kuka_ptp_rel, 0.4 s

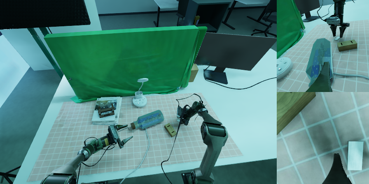R joints -15 118 -81 19 57 -96, 401 -340 30, 9 25 -97, 94 -34 0, 46. L joints -9 80 -28 74 -61 -27, 268 84 195, 40 -90 -18, -91 -37 -18, 70. Camera -42 31 916, 66 -4 -75, -8 -100 -2

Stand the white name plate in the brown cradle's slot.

R: PTP_REL {A1 0.49, A2 1.35, A3 -0.26, A4 0.39, A5 -1.22, A6 0.54}
R: GRIP(39.0)
